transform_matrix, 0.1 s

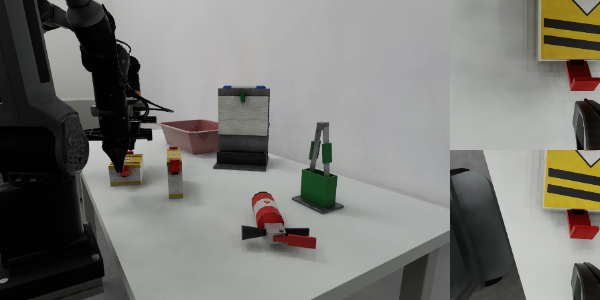R 144 -78 68, 9 24 -97, 93 -36 -1, 0. L 225 116 67, -10 -26 -96, -93 37 0, 0. Camera -6 -723 243, 53 82 -22, 84 -55 0
right matrix: 0.351 0.932 0.085 0.144 0.900 -0.361 0.243 -0.078 0.258 -0.009 -0.966 0.068; gripper: 0.000
left matrix: -0.352 -0.930 -0.104 0.225 -0.893 0.367 -0.260 0.116 0.280 0.001 -0.960 0.067; gripper: 0.000

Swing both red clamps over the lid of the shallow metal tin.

right matrix: 0.353 0.931 0.088 0.145 0.901 -0.364 0.237 -0.080 0.253 -0.005 -0.967 0.066
left matrix: -0.360 -0.928 -0.097 0.227 -0.895 0.373 -0.244 0.127 0.262 -0.001 -0.965 0.066
